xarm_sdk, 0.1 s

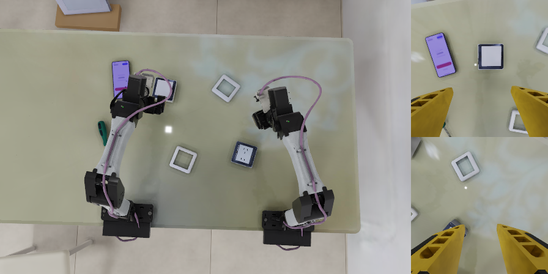R 384 -186 172, 30 17 -94, 49 -87 0, 52. L 422 246 147, 39 -7 -92, -13 -99 2, 94. Camera 133 14 1422, 12 1 -99, 5 -100 0
right.set_servo_cartesian([384.4, -186.2, 172.2, -179.9, -19.8, 29.3])
right.set_gripper_position(470)
left.set_servo_cartesian([422.1, 245.5, 147.3, 178.8, -23.4, -6.7])
left.set_gripper_position(850)

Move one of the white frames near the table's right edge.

right.set_servo_cartesian([410.3, -150.6, 156.2, -180.3, -21.3, 36.0])
right.set_gripper_position(466)
left.set_servo_cartesian([458.6, 225.4, 131.2, 178.7, -25.6, -6.7])
